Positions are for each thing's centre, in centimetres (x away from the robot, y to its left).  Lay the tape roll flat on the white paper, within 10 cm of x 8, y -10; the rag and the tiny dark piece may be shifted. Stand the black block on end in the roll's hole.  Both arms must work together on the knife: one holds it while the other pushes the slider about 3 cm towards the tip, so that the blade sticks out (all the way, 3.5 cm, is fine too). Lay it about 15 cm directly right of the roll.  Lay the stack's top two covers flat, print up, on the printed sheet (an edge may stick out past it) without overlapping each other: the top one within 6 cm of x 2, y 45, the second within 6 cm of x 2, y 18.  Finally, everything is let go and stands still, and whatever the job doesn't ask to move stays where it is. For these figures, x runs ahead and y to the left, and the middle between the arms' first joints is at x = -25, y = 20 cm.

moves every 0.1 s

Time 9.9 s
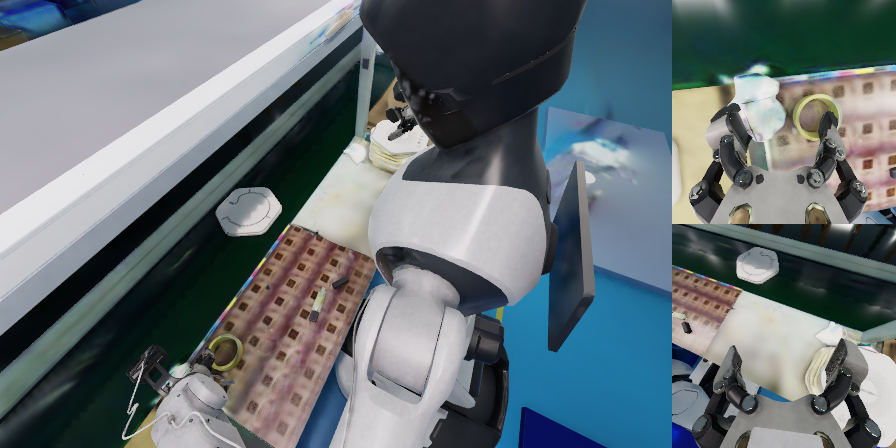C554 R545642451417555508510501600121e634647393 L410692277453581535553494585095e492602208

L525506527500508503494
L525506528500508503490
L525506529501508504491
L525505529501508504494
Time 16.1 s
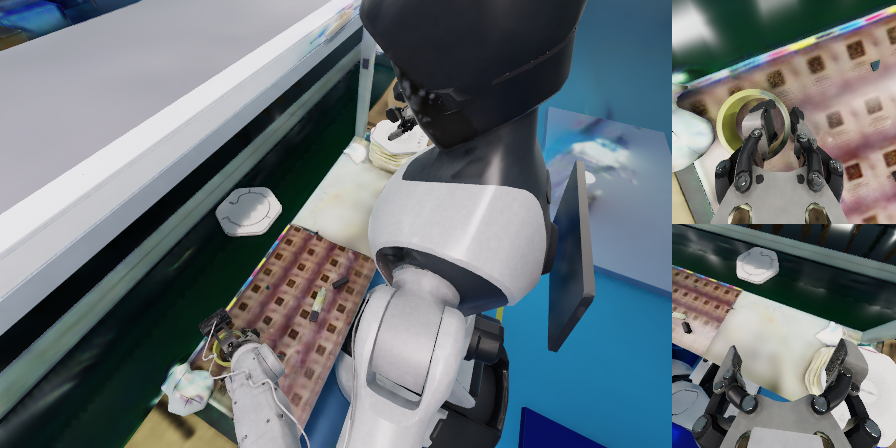C554 R545642451417555508510501600121e634647393 L431704300453575546570501571018e497619210

L500474499
L500477499
L500483500
L500492500
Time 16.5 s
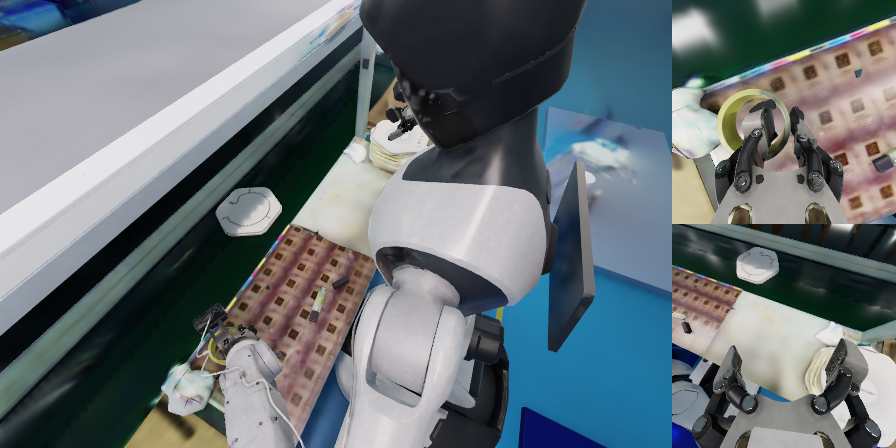C554 R545642451417555508510501600121e634647393 L431695300453575546570501571018e495611208

L499497500
hold
hold
L504499507500502500490
L508499515500504500490
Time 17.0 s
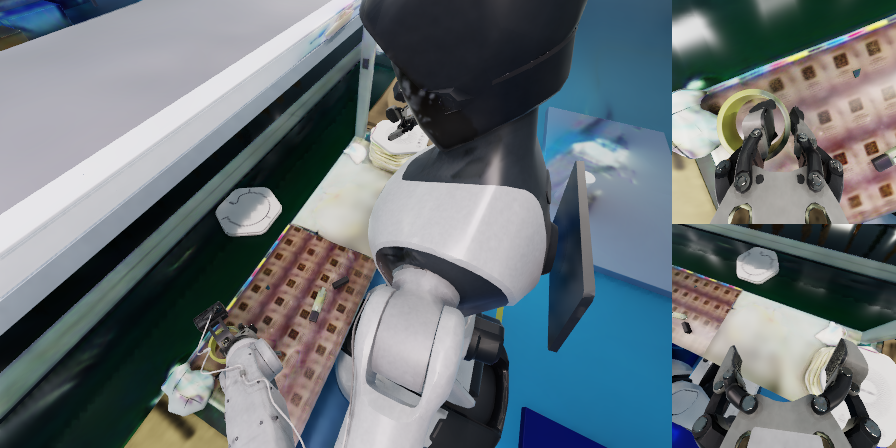C554 R545642451417555508510501600121e634647393 L431695300453575546571501570018e495611208

L514497526501506500490
L517497532501506500490
L519496535501507500490
L512496523501504500490
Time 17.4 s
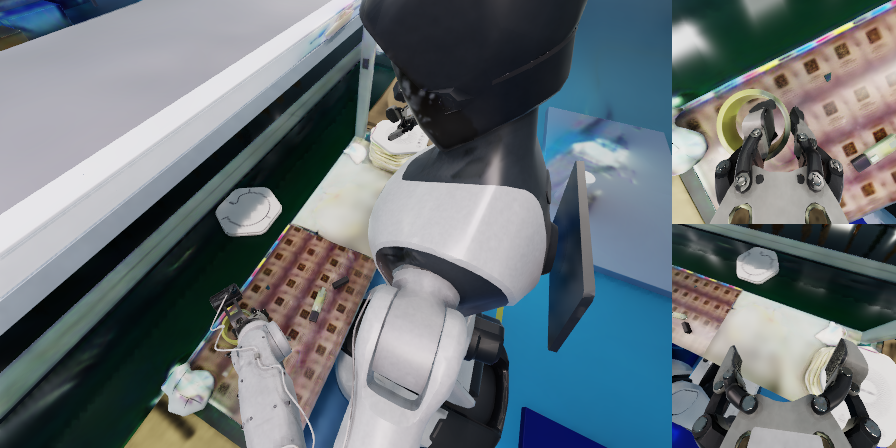C554 R545642451417555508510501600121e634647393 L438694312458575550577501564018e495620211

L511496522501504500490
L515498527500506500490
L519497535501508500490
L513496526501505500490
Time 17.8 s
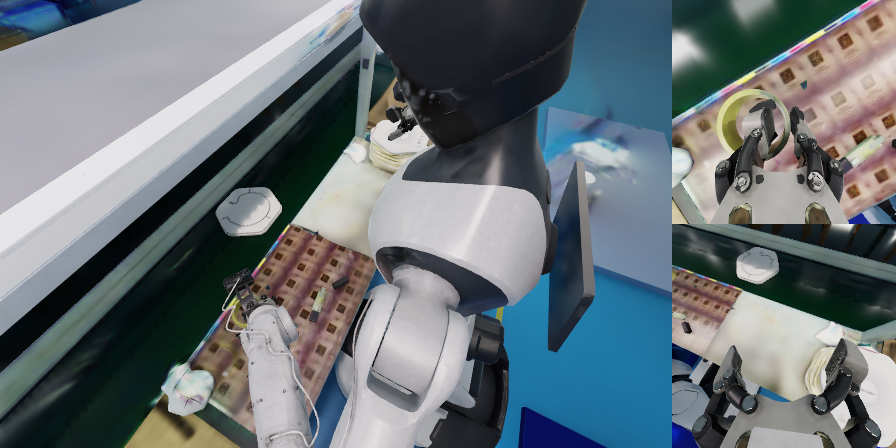C554 R545642451417555508510501600121e634647393 L444694322462575553582501557018e495628215

L513496525501505500490e501521512
L515497529500506500490
L518496534501507500490
L513496525501505500490
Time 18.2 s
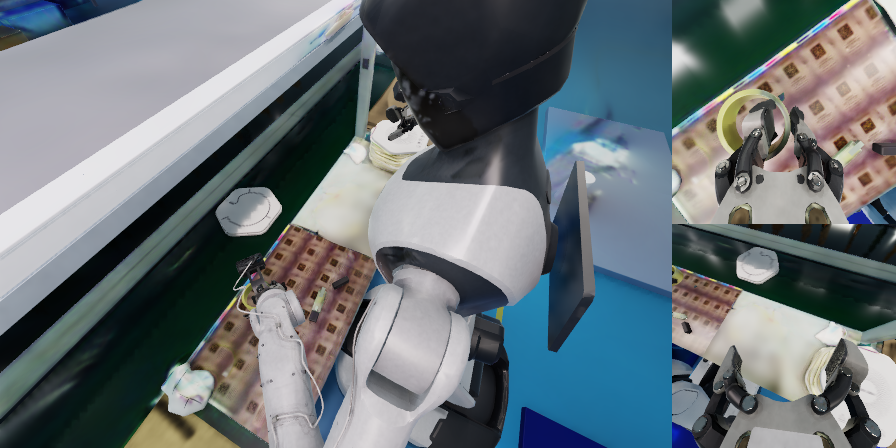C554 R545642451417555508510501600121e634647393 L450693333466575556586501550018e494636221

L514497525501505500490
L516497529501506500490
L519497534501508499490
L512497524500505500490
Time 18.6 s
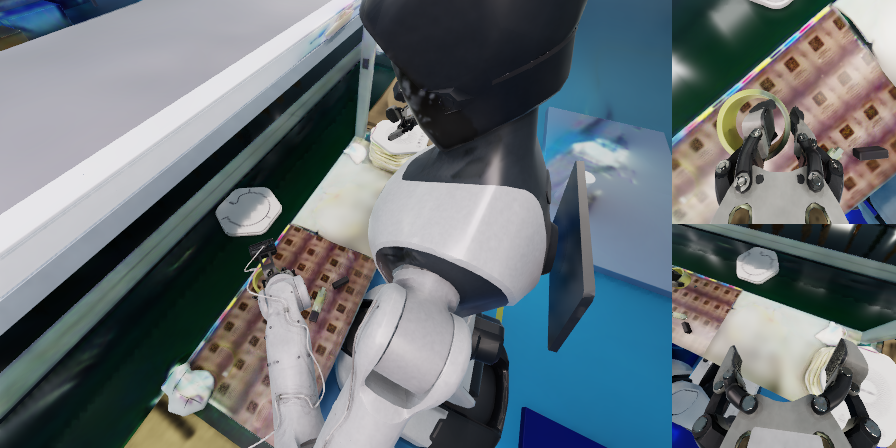C554 R545642451417555508510501600121e634647393 L457692344471575559590501543018e492642228

L511497524500505500490
L515498529500506500490
L518497534501507500490e499519527
L513497524501505500490e501514520
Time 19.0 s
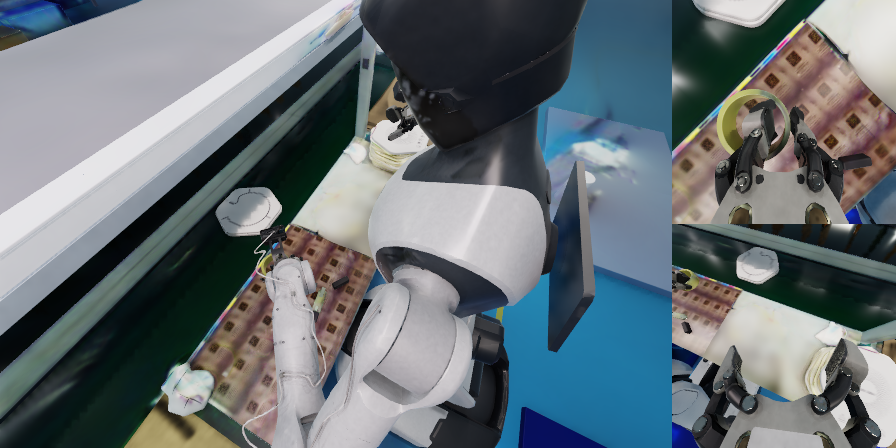C554 R545642451417555508510501600121e634647393 L462691354475575561593501536018e491647236

L514498523500505500490
L516499528500506500490
L520498534501507500490
L513499523500505500490
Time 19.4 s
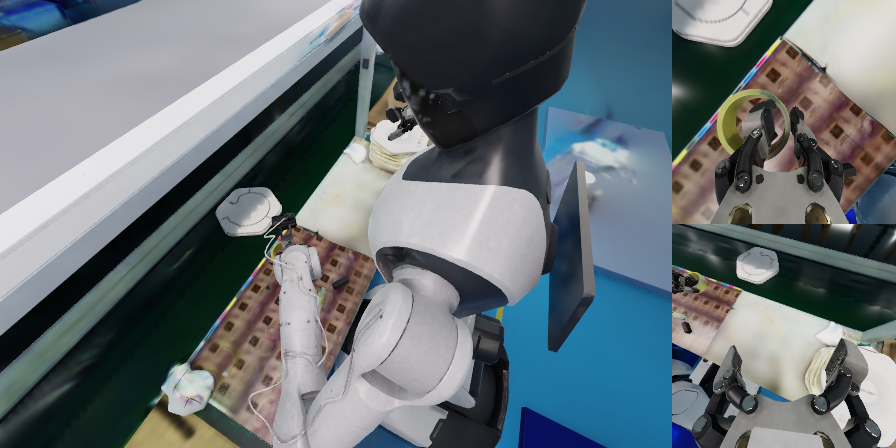C554 R545642451417555508510501600121e634647393 L469690365481575563596501528018e490652246

L514501523500504500490
L516502527500504500490
L521502532500506500490
L514501523500504500490e504508522
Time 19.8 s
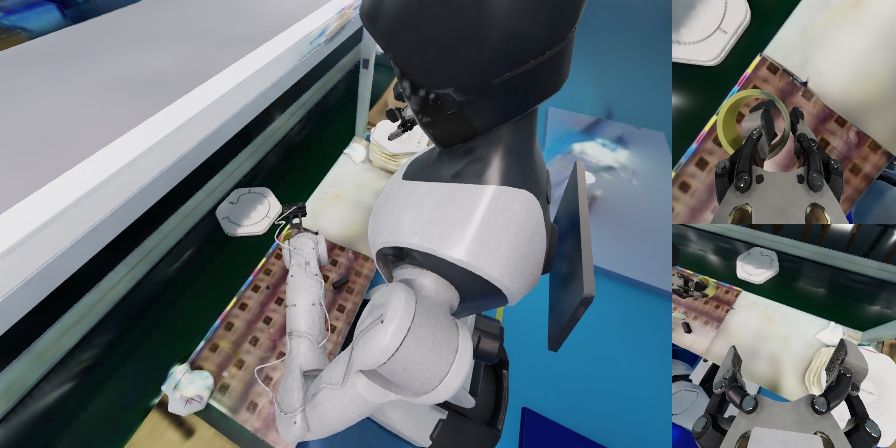C554 R545642451417555508510501600121e634647393 L476691376485575564598501522018e490655256

L514501523500504500490e505508522
L517502527500504500490
L521503531500505500490
L515502522500504500490
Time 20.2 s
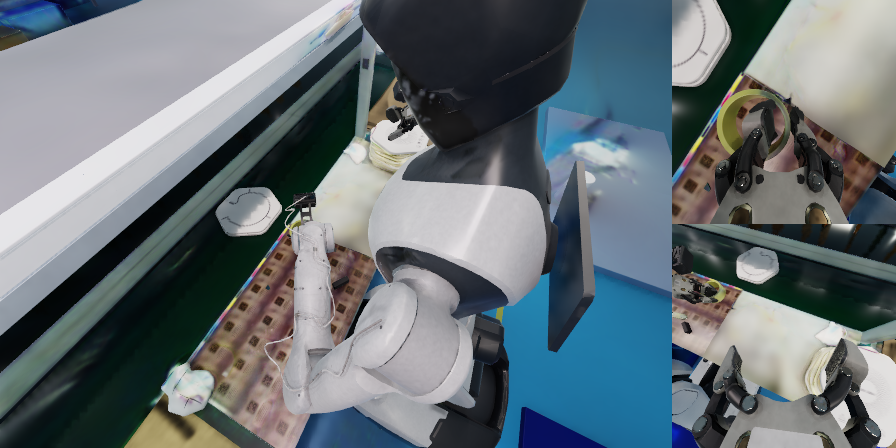C554 R545642451417555508510501600121e634647393 L482692386489575565599501516018e491658266

L515502521500504500490
L517502526500505500490
L521502532500506500490
L514502523500504500490
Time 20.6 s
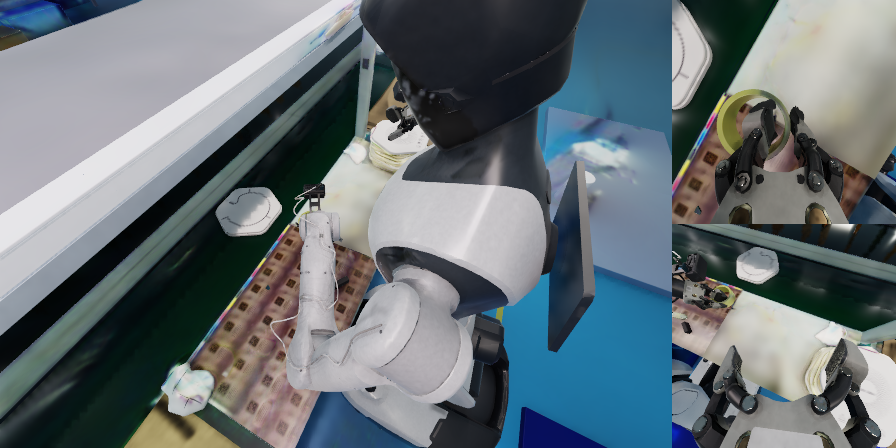C554 R545642451417555508510501600121e634647393 L489693396493575566599501510018e492658276

L514502522500503500490e508502522
L517503527500504500490e510501527
L522502531500505500490
L514502522500504500490
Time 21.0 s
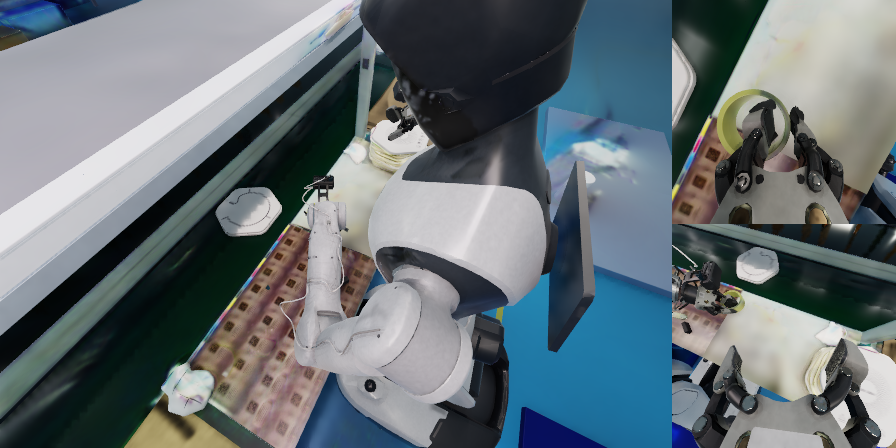C554 R545642451417555508510501600121e634647393 L496694407497575566600501504018e495658286

L514501522500504500490
L517503527500504500490
L521502532500505500490
L514502522500504501490
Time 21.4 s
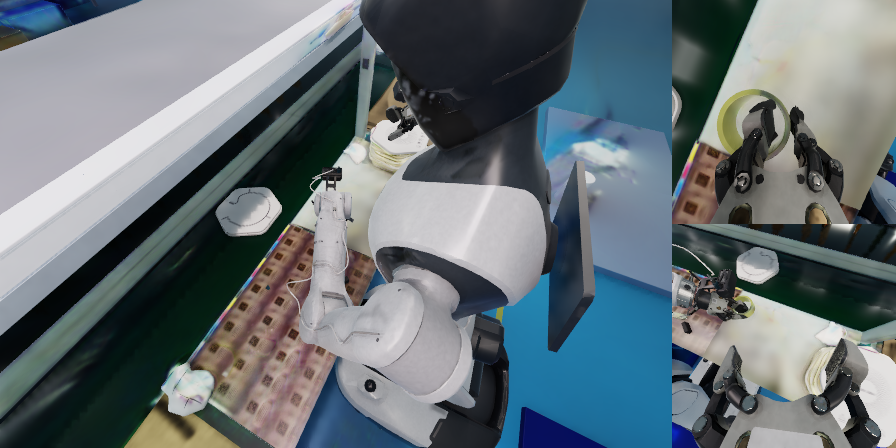C554 R545642451417555508510501600121e634647393 L503694417501575566600500499017e497656296

L513503522500504501490
L517506526500505500490
L520506529500505500490
L513515520499503500490
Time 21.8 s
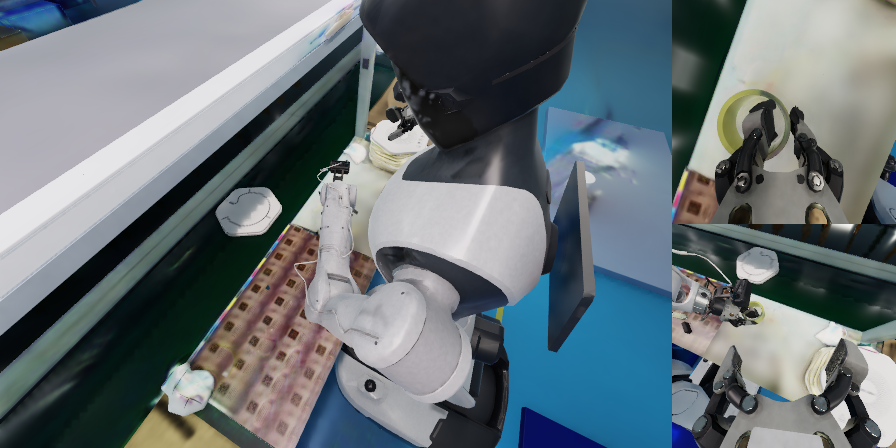C554 R545642451417555508510501600121e634647393 L509697427504575566600501493017e500653305

L507522511
L502524503
L502521501
L501512499500501500534
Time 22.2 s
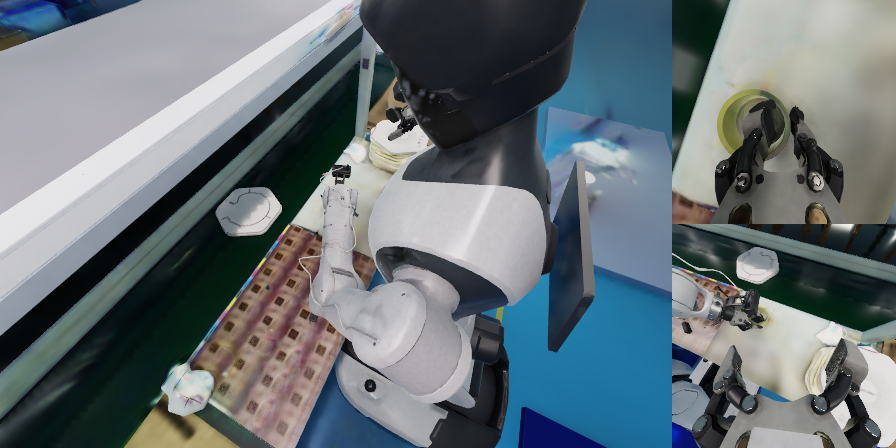C554 R545642451417555508510501600121e634647393 L510705429505575566600501492020e502652308

L501505499500501500534
L500501500500500500527
L500502499500500500508
hold
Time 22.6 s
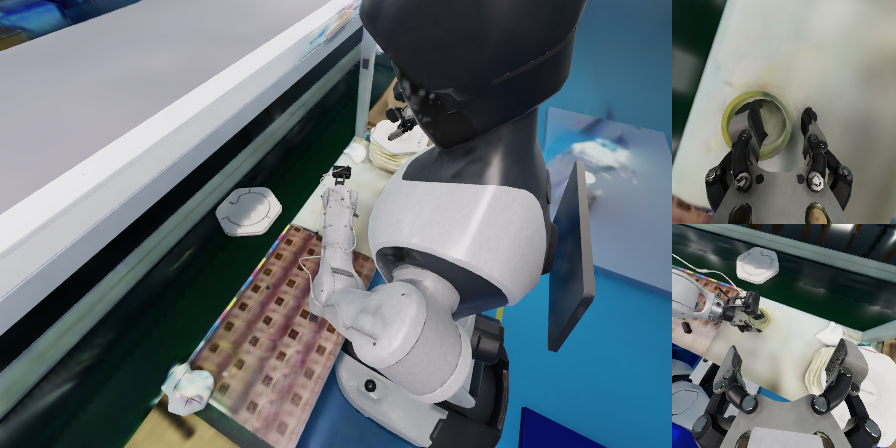C554 R545642451417555508510501600121e634647393 L510705429505575566600501492050e502652307

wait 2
L500495500
L500489500
L500477500
L498468501e487494501
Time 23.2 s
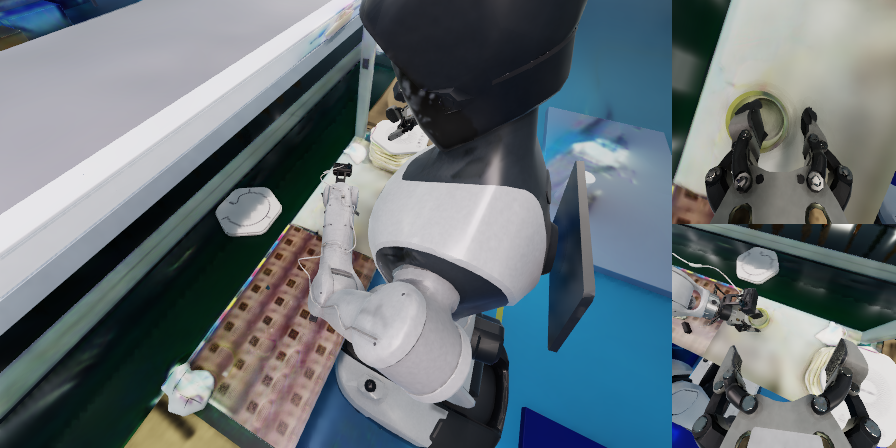C554 R545642451417555508510501600121e634647393 L511700428505575565600500491050e501652307

L498471502e487493502
L498480502
L499491500
L499496501
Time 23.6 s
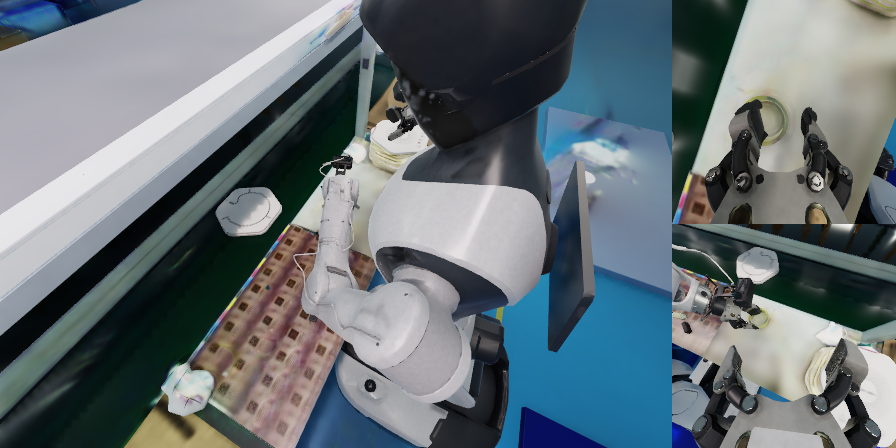C554 R545642451417555508510501600121e634647393 L511693429505575566600501491050e498651307

L498498500
L498499500
hold
L498499501
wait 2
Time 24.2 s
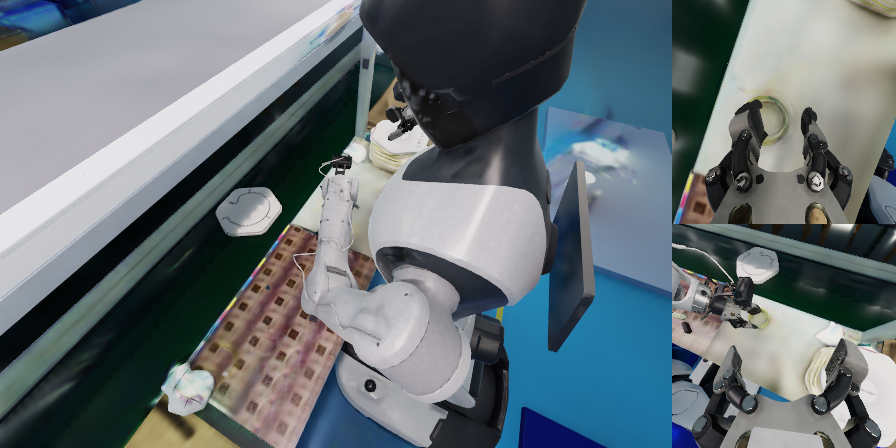C554 R545642451417555508510501600121e634647393 L510693429505575566600501491050e498651307

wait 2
L500500492500502500500
L499500483500505500500
L498502472500508500500
L498502465500510500500
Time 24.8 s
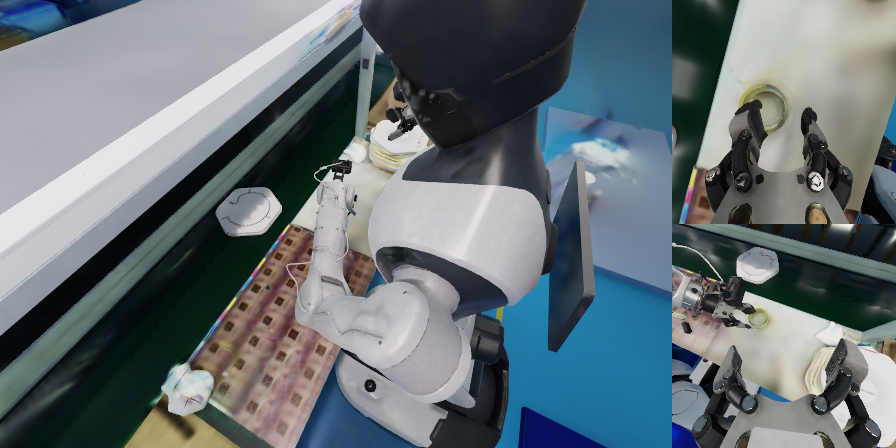C554 R545642451417555508510501600121e634647393 L510693423509575566599501485050e495652302

L497503463500510500500
L496502464501510499500
L497502463501510499500
L496502463500510500500
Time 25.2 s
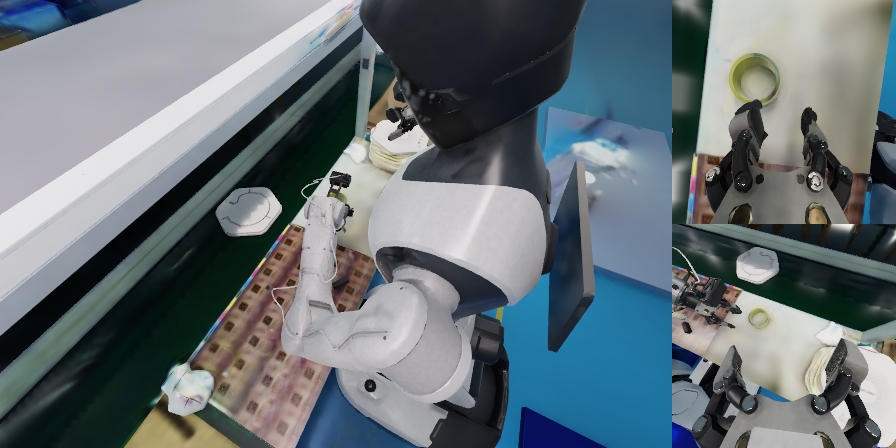C554 R545642451417555508510501600121e634647393 L509694406521574564595500468050e488654287

L498501476500507500500
L498501476500507500505
L499501468501509499505
L496502462501510500500
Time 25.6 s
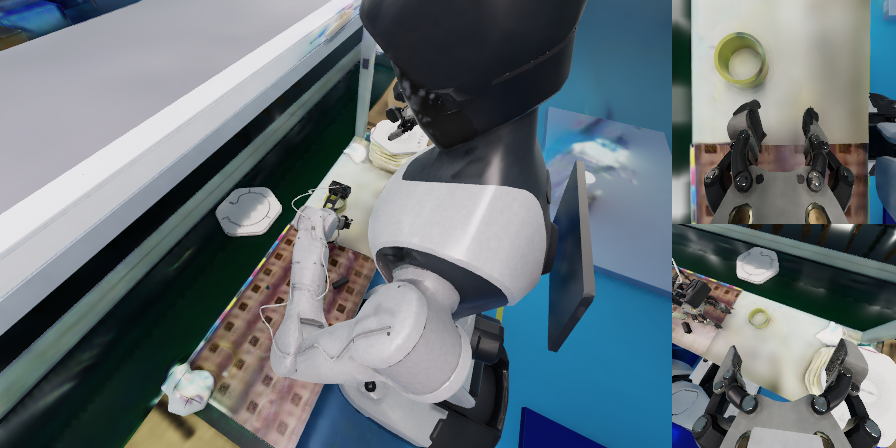C554 R545642451417555508510501600121e634647393 L508694396528574562591500459054e484653278

L497502475500506500500
L498501476500506500500e500500481
L499501468501510499500e499499475
L496503462500510499500
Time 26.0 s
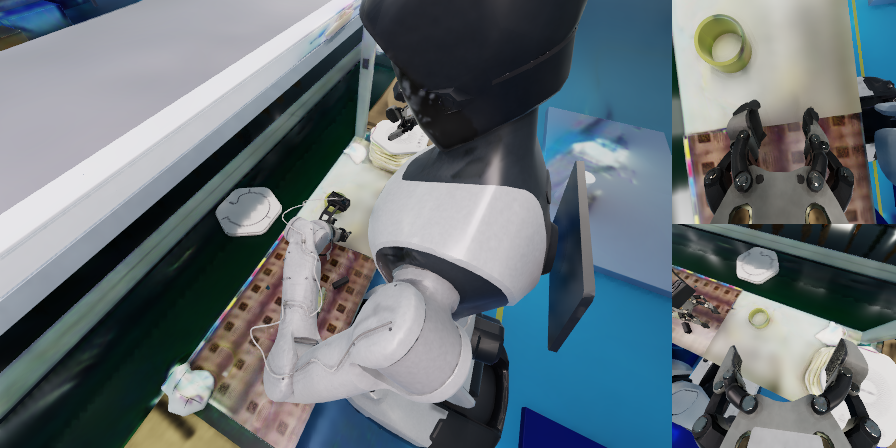C554 R545642451417555508510501600121e634647393 L507694384536573558585500447054e482652269

L497502476500506500500
L498501476500506500500
L499501468500509500500
L496503462500510500500
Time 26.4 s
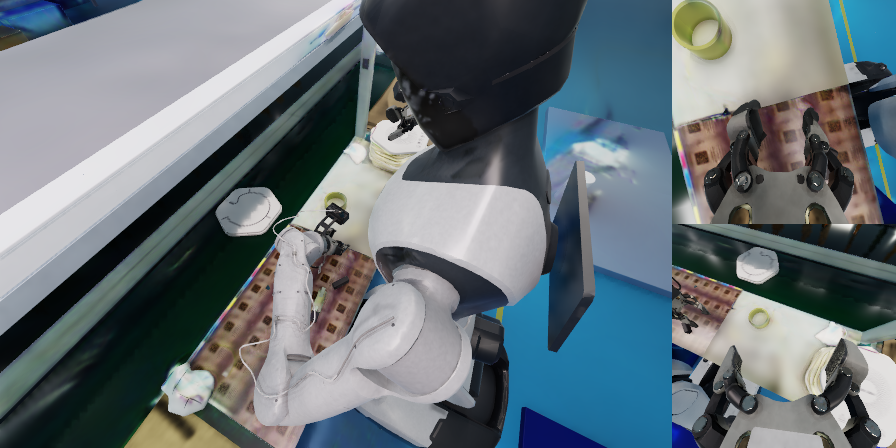C554 R545642451417555508510501600121e634647393 L506694370543573553577501437054e480649259

L498502475500507499500
L498502475500506500505e489484482
L499501468501509500505e487479478
L495504461500511501500
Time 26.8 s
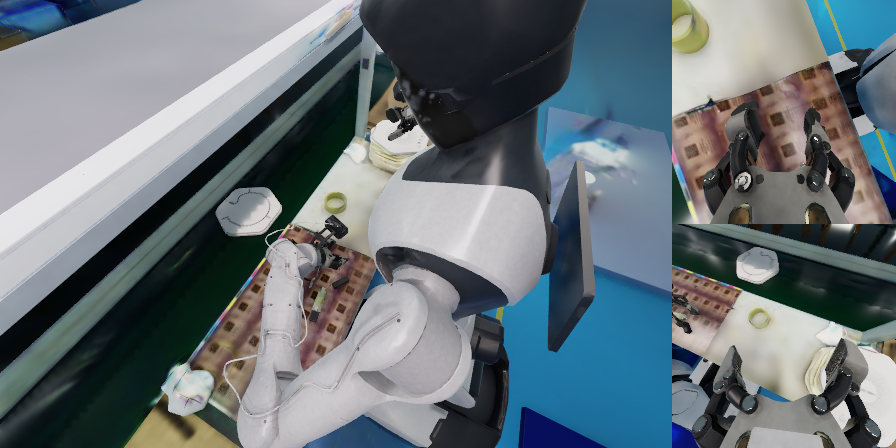C554 R545642451417555508510501600121e634647393 L505695360549572550571501429058e476643251

L497503475499507500500
L498502478500506500500
L499500476501507500500e490481487
L498502476500506500500e488478488
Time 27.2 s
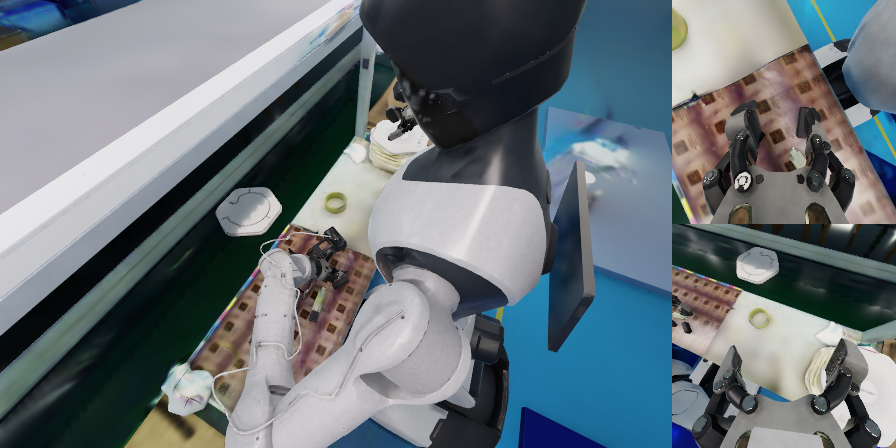C554 R545642451417555508510501600121e634647393 L504695349554571544562501422058e474638245

L497503480499506501500
L499502483499505500500
L499501487499503500500
L499502489499503500500
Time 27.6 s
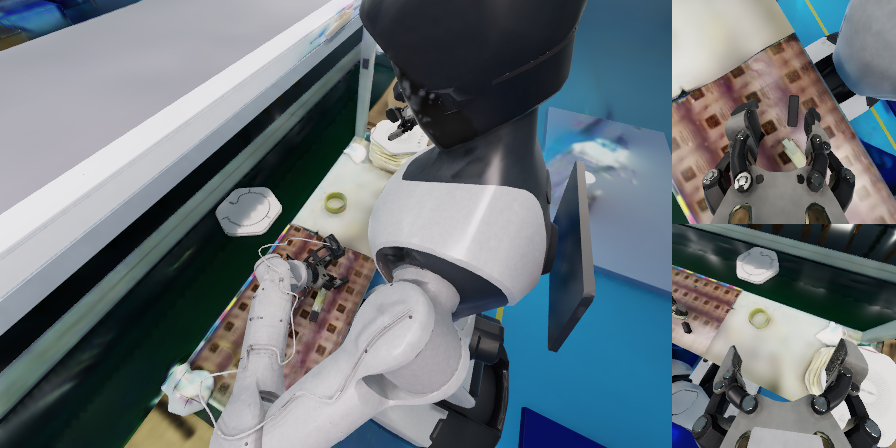C554 R545642451417555508510501600121e634647393 L503695343557571541558501418058e471632242

L501501491
L499502491500502500500
L500501492e492486499
L500501492499502500500e491485500
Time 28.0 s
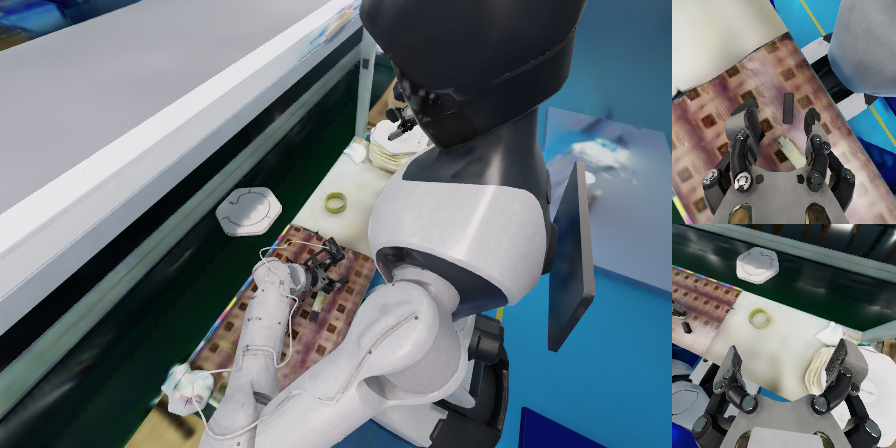C554 R545642451417555508510501600121e634647393 L503695341558571540556501417058e469628242

L499502492499503501500
L500501494
L500501496
L501501497e496493501
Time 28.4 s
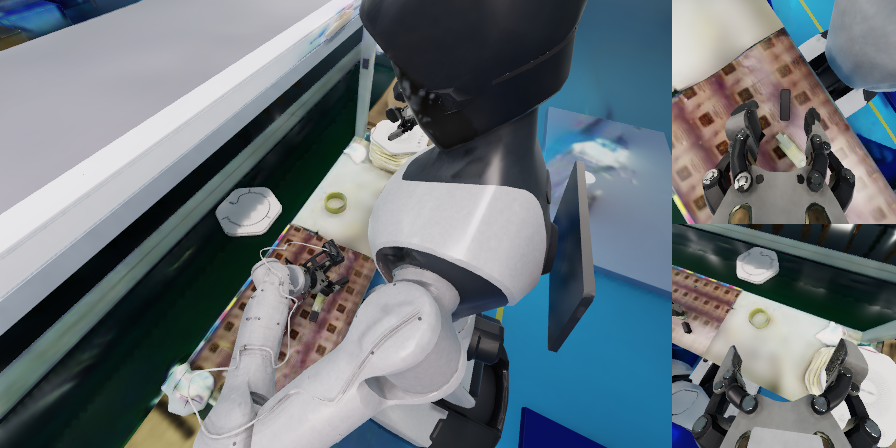C554 R545642451417555508510501600121e634647393 L503696339558571539554501416058e468626242

L501501498e496493502
L500501498
hold
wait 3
L501506499
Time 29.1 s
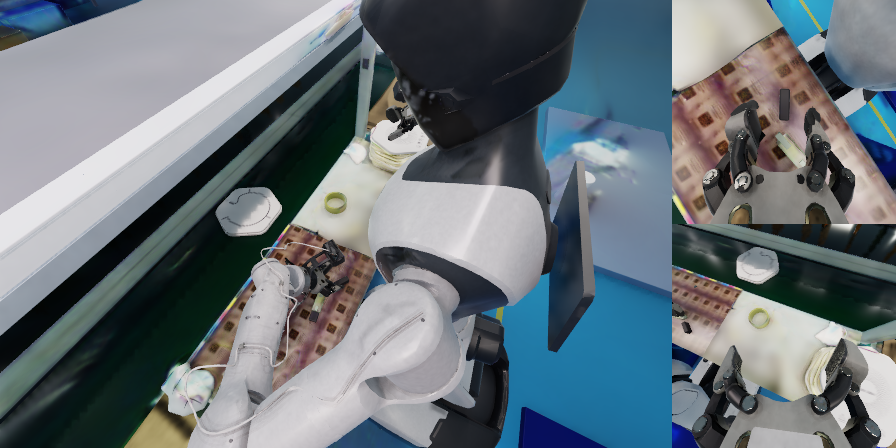C554 R545642451417555508510501600121e634647393 L503696339558572538554501416058e467624242

L500512499500502500500
L500518499
L500520499500502500500e493498512
L501519498e491494513
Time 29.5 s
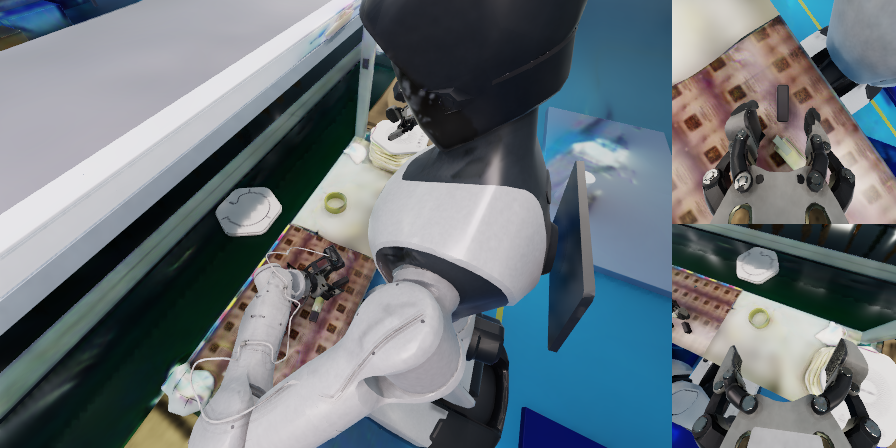C554 R545642451417555508510501600121e634647393 L503703338560571537552501415058e466625244

L498516498499502500500
L498509499499501500460
L499503501500501500460
L500500501500500500460
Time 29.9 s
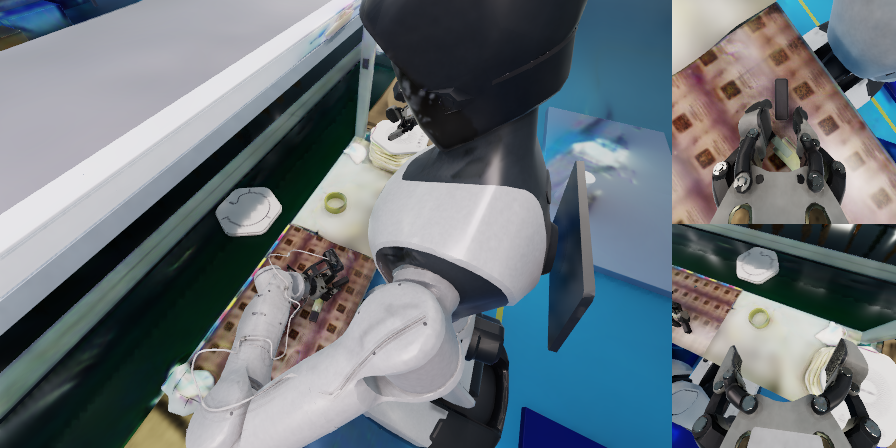C554 R545642451417555508510501600121e634647393 L503706338560571536551501414022e465625247

L500500501500500500474
L500500501500500500484
L500500501500500500484
L500500500500500500484
L500495500
L500490500
